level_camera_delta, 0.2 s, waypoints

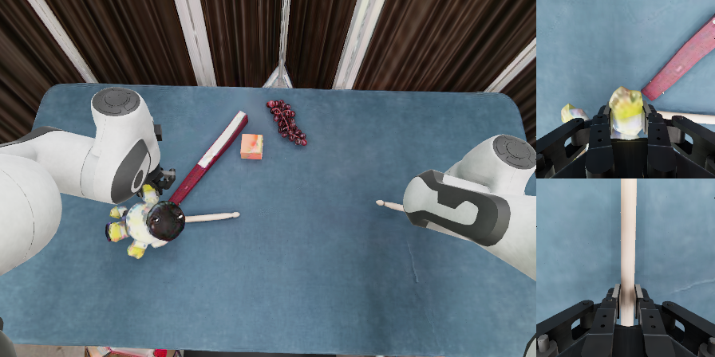R 398 819 251, 1 100 0, -25 0 -97, 14. L -270 780 288, -13 99 -9, 98 14 13, 29. Camera 879, 1 92 38, 100 -1 0

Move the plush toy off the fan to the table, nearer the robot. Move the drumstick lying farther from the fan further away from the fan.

R520531503500499500486 L467500462499506504471
